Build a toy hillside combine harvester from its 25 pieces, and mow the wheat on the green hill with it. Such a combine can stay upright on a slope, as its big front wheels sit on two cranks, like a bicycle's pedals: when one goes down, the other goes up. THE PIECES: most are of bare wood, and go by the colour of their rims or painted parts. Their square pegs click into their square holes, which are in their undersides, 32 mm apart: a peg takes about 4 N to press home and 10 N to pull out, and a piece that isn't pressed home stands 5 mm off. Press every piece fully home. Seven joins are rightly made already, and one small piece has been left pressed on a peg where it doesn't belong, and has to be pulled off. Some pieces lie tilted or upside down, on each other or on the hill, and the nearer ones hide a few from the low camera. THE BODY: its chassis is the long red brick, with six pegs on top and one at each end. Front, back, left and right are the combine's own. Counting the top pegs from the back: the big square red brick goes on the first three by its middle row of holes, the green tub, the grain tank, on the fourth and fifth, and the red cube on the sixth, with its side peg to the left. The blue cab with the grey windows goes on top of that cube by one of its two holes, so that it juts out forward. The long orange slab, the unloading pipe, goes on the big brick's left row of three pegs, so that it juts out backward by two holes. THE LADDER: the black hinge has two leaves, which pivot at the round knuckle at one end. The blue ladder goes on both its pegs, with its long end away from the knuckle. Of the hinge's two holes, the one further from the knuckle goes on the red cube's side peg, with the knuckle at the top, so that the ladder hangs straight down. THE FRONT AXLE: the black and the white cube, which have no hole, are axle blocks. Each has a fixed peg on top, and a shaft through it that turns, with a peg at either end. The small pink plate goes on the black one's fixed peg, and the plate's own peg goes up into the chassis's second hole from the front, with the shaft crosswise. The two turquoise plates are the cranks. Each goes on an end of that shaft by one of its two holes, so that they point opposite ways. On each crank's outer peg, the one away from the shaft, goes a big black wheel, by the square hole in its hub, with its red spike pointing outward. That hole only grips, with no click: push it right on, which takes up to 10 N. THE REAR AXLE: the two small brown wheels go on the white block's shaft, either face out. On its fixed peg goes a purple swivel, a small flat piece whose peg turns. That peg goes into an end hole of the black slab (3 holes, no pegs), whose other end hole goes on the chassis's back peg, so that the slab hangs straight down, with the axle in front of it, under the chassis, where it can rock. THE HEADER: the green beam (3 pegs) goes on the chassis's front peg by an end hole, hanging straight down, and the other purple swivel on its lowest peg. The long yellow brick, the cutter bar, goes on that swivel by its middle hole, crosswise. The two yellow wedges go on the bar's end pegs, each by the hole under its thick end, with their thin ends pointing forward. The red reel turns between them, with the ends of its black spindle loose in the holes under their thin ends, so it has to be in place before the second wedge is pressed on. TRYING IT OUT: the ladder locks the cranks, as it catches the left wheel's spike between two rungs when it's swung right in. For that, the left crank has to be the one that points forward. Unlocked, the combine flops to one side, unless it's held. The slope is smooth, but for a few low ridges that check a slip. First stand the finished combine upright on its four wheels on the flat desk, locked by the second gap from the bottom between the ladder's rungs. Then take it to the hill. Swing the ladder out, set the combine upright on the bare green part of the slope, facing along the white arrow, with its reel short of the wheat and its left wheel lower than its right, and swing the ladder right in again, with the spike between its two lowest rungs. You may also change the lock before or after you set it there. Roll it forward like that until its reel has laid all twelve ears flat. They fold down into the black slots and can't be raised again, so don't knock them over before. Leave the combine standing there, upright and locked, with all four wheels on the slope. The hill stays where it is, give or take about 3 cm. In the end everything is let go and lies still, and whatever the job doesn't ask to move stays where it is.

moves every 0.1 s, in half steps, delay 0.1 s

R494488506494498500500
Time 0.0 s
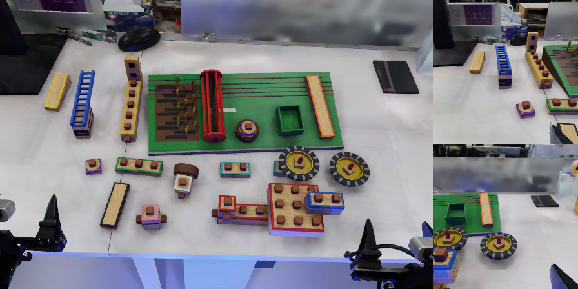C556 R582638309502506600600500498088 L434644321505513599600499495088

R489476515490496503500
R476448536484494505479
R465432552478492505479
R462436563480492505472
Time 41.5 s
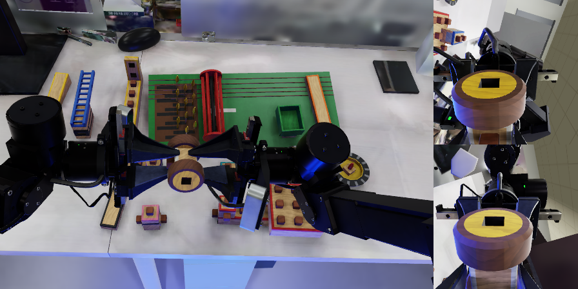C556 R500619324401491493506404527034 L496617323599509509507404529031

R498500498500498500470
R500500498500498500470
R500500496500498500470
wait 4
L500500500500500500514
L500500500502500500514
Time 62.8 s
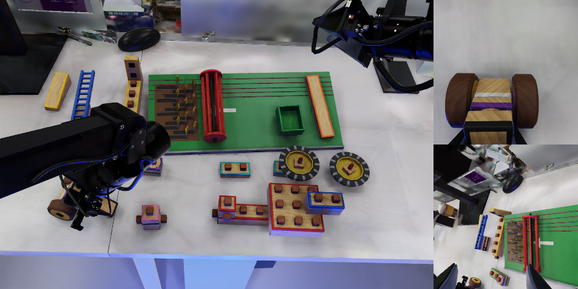C556 R552596374434544561565574517051 L447662332441580513521499598031

R569514480440544528500 L486492503503502512490
R562518472440544528500 L486492503501502512490
R556522466440544528500 L484492503501502510490
R529544456437540524500 L488494501501502508490
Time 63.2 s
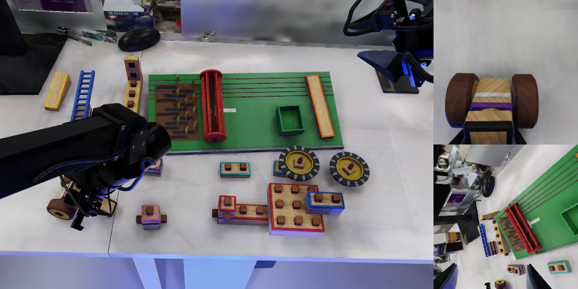C556 R566598371445557560551581470051 L446662333440579514521499598031

R507564447437536522500 L494494500
R484586433435532518500 L496496500
R471592424435532514500
R469588416438530508500
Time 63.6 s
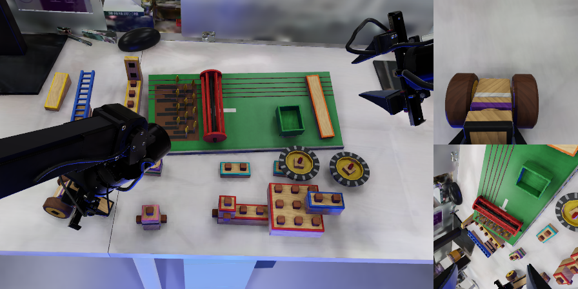C556 R567612361451574546531564430051 L445661333438577514522500598031

R473586414442530506500
R478582407444532502500
R482578405444532498500
R486570403448530495500
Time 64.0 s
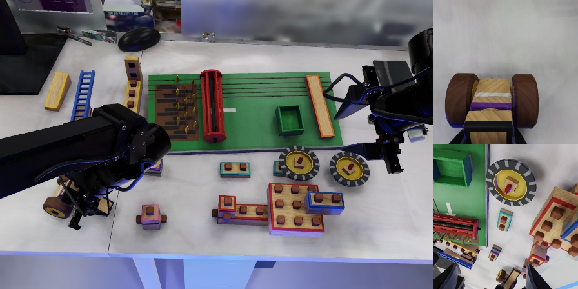C556 R563629344458588524515533407051 L445661333438577515522500598031

R490566402449528493500
R493546424464522494500
R494530444474516496500
R496512472486508499500
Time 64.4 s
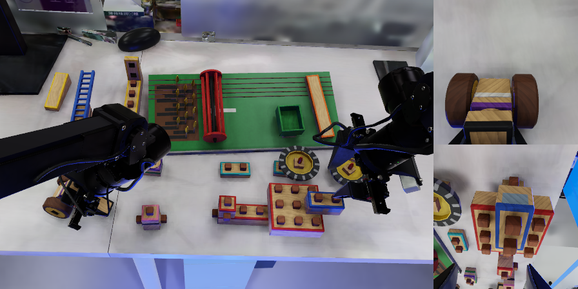C556 R561640329466594505501505400051 L445661333438577515522500598031

R497502486494504500500
R498498492
R496498492
R496498494
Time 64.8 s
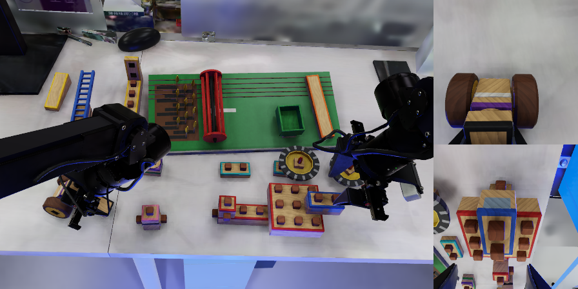C556 R561641327467594503499502400051 L445661333438577515522499598031

R496498496
R496498496
R496498496
R498498496
hold
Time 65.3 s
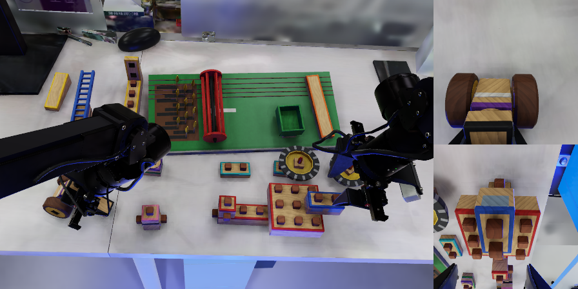C556 R561641327466594502499502400051 L445661333438577515522499598031

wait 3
L500504500
L498508500500500498490
L500510500
L500512500500500496490
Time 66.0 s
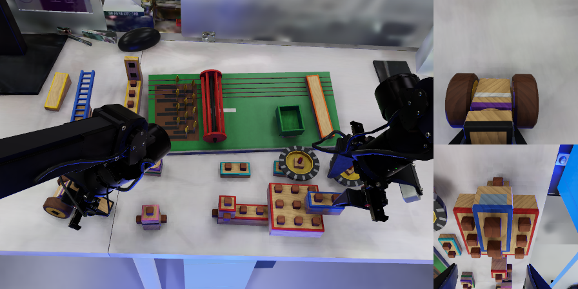C556 R561641326466594502499502400051 L445662333438577515522499598031

L500508500
L500506498
L502504498500500496518
L502502498500500496518
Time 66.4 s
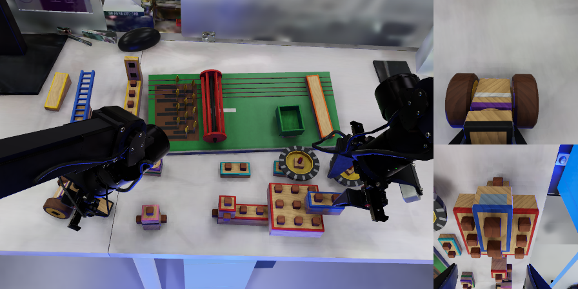C556 R561641326466594502499502400051 L445663333438577515522499597032

L502502498498500496515
L502504498
L504504498
L504504498
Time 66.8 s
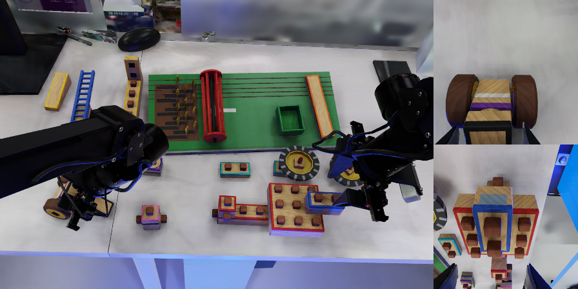C556 R561641326466594502499502400051 L445663333439578515522499597047

L502504500
L502502500
hold
hold
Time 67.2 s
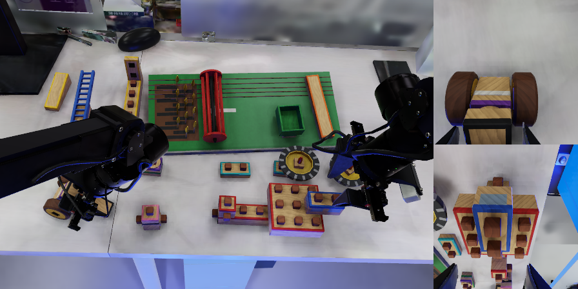C556 R561641326466594502499502400051 L445663333439578515522499597047

hold
L504490498
L508480498
L522464497502498496500
L536452494503496492500
L566460492506494476484
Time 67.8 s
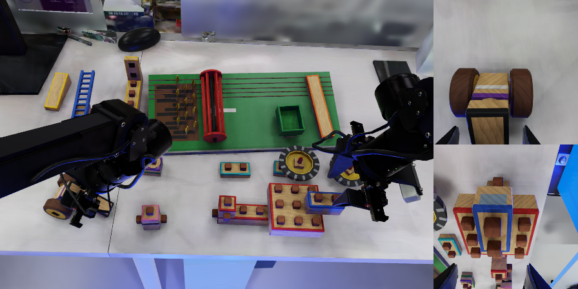C556 R561641326466594502499502400051 L448659333441579515522499597047

L586474491508490463484
L610488489507488451484
L622494488507486445492
L629492486504488442500
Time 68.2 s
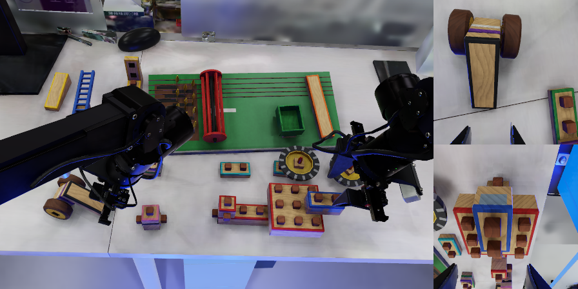C556 R561641326466594502499502400051 L465654331460590515516490598027

L631486486502488442500
L632482492501490446500
L630482498499492450500
L630488504495494454500
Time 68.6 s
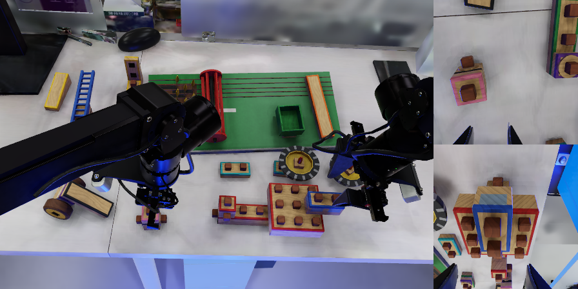C556 R561641326466594502499502400052 L488652329491599515506486599025

L631492508493496458500
L633490508493498458500
L633488506491500458500
L634484500489502459500
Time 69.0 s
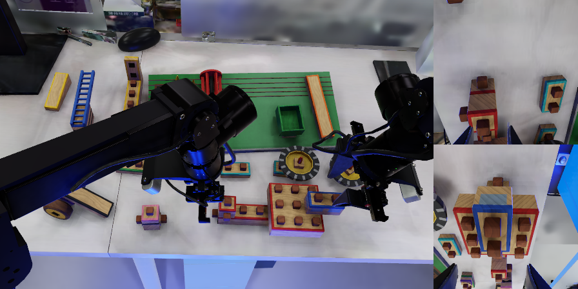C556 R561641326466594502499502400052 L512650331516598511501488599025

L634482494487502459500
L627480486487504459500
L621478484488504461500
L593480486490504469500
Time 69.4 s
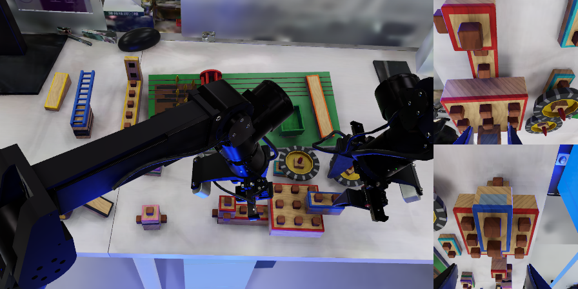C556 R561641326466594502499502400052 L535648330539592504501495600025

L569482490493504476500
L538488494495502486500
L520492497498500492500
L510494499
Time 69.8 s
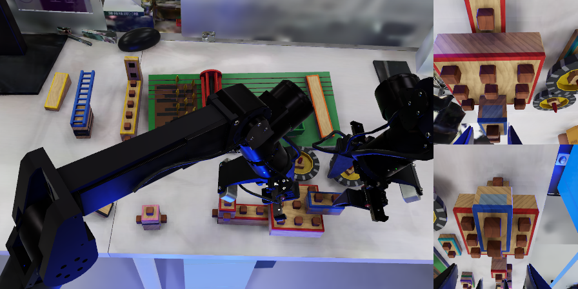C556 R561641326466594502499502400052 L545647328548588500502499600025

L510494499
L510492499
L510492499
L508496498
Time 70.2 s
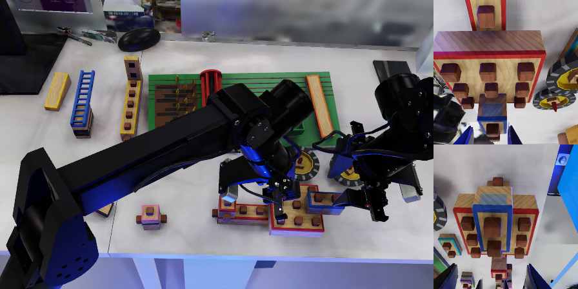C556 R561641326466594502499502400052 L545646328549587499502499600025

L506498498
hold
hold
hold
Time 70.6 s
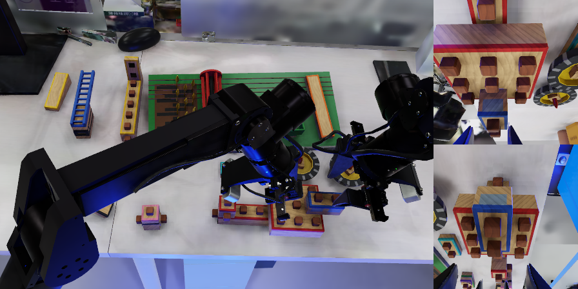C556 R561641326466594502499502400052 L546646328550587499502500600025

hold
R498512500 L502510500
R494522500 L506520500
R492532504 L510532497
R490534507 L512534497498500500500
R490532507500500502500 L510530497
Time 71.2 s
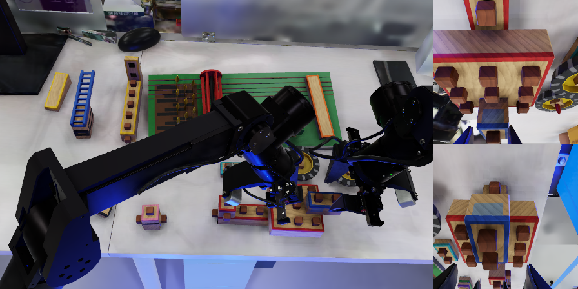C556 R560645326466594501499501400052 L547650328550587499502500600025

R494520506 L504516500
R494518504 L504512500
R494518504 L506514500
R494520504 L504518500
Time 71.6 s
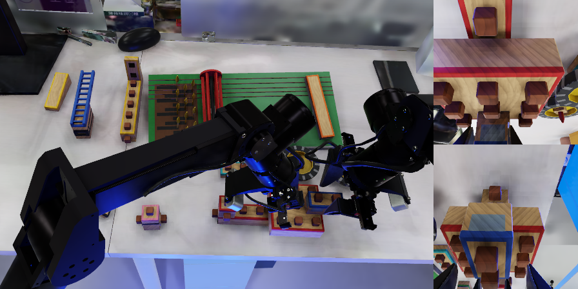C556 R559649326465594501499501400052 L549653327550586499502500600025

R496520504 L504518500
R496514502 L502510500
R496514502 L502510500
R494516504 L504514500
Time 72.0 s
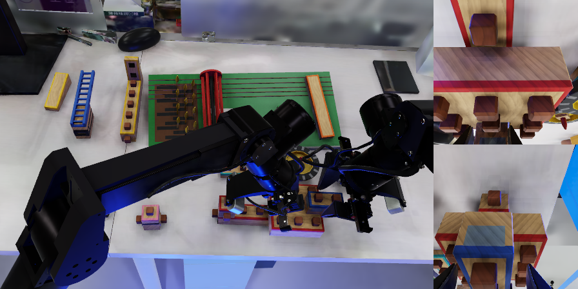C556 R559652326465594501499501400052 L549656327550586498502501600025

R496514504 L502512500
R498508504 L500506500
R498504502
R498504502500500500460 L500500500500500500474
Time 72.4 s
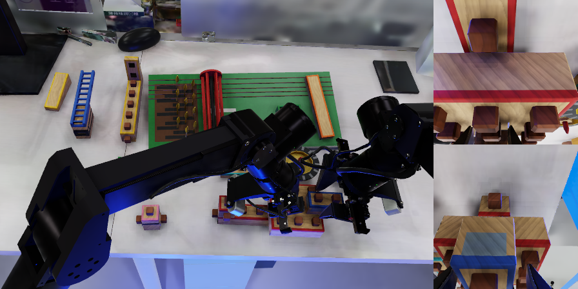C556 R558653326465594501499501400052 L550657327550587498502501600025

R498504502500500500460 L500500500500500500474
R498504502500500500462 L500500500500500500487
R498504500500500500470 L500500500500500500487
R498504500500500500470 L500500500500500500487
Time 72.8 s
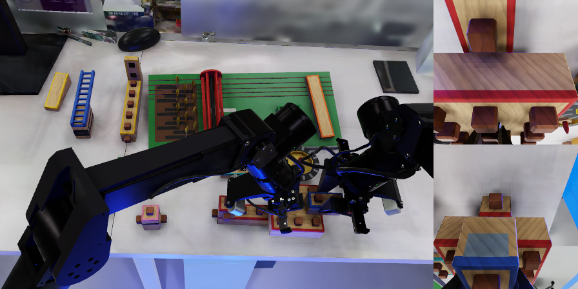C556 R558653327465594502498501400031 L550657327550587498502501600013

R498502502500500500470
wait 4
L494518496498500506490
L488534493495500510490
L483548491493500514490
L477564487489500519490
L473574484489500521490
L469586482488500525490
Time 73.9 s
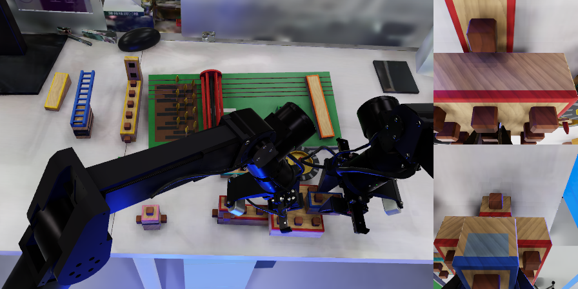C556 R558653327465594502498501400031 L550657327550586498502501600013

L467592480488500527490
L465598478486500529490
R498498500 L467594478488500529490
R498494500 L467588480490500527490
